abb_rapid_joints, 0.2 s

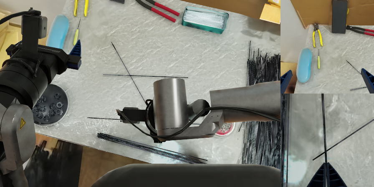R joints -69 -38 88 -110 125 -72 97, 278 -57 62, 8 3 -100, 100 -5 8, 2. L joints -7 10 6 -138 -162 -80 -87, 445 210 263, 83 -14 -54, -18 -98 -1, 101. Camera 149 7 860, 26 -1 -96, 1 -100 1
T_ROB_R: MoveAbsJ [-69.4,-38.5,88.1,-109.5,124.9,-72.2,97.4], vmax, fine, tool0;
T_ROB_R: g_MoveTo 1.7;
T_ROB_L: MoveAbsJ [-6.6,9.9,5.6,-137.9,-162.5,-79.5,-86.6], vmax, fine, tool0;
T_ROB_L: g_MoveTo 101.0;

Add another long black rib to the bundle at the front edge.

T_ROB_R: MoveAbsJ [-63.6,-40.2,89.3,-118.0,129.2,-75.9,112.3], vmax, fine, tool0;
T_ROB_R: g_MoveTo 0.0;
